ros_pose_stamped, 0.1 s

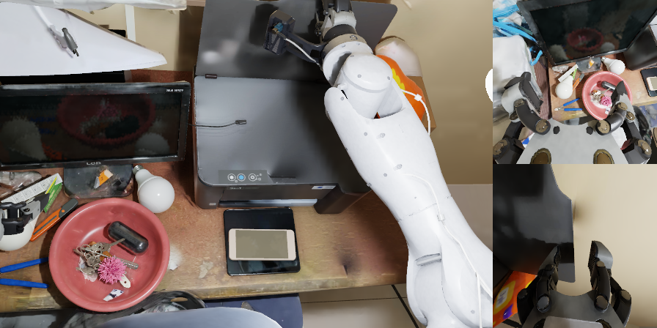R 779 -294 433, 98 -1 -21, 21 -1 98, 50. L 461 244 305, 82 -12 -56, -15 -99 -1, 121. Camera 144 5 1037, 44 -18 -88, -8 -98 16
right_pose: {position: {x: 0.7792, y: -0.2937, z: 0.4332}, orientation: {x: 0.553, y: 0.548, z: 0.443, w: 0.444}}
right_gripper: {position: 0.0503}
left_pose: {position: {x: 0.4612, y: 0.2440, z: 0.3054}, orientation: {x: 0.881, y: -0.069, z: 0.466, w: 0.032}}
left_gripper: {position: 0.1206}

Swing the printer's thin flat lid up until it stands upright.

right_pose: {position: {x: 0.7800, y: -0.2933, z: 0.4351}, orientation: {x: 0.553, y: 0.548, z: 0.443, w: 0.445}}
right_gripper: {position: 0.0493}
